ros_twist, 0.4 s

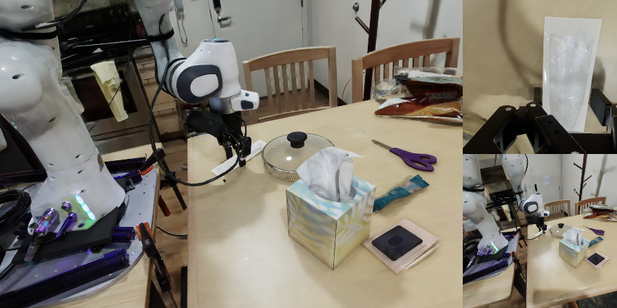R 371 118 10, -1 0 -100, -49 87 1, 56. Camera 316 -590 478, 5 85 -53, 97 -17 -17

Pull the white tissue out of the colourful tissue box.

twist: {linear: {x: 0.000, y: 0.000, z: 0.000}, angular: {x: 0.01, y: -0.01, z: 0.01}}
gripper: {position: 0.088}
